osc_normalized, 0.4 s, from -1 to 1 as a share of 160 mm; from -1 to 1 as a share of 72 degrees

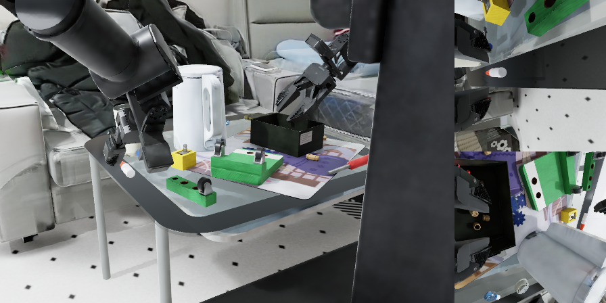R 374 -184 92, 26 66 -71, 95 -5 31, 43. L 343 284 57, 67 -4 -74, 7 100 0, 41. Camera -527 573 387, 80 -50 -33, -53 -85 0

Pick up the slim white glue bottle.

[0.000, 0.000, 0.000, 0.000, 0.000, 0.000, -0.06, 0.029, -0.009, -0.047, -0.010, -0.003, 0.004, -0.03]
